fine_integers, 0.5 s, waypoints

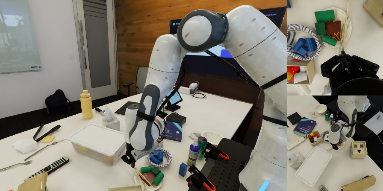R 496 142 49, 4 0 -100, 18 98 1, 4. Camera 92 549 642, 61 -72 -34, -76 -65 3
49624,14175,4874,2757,30887,104,370

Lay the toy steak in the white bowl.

48662,16515,3674,-114,30771,72,47
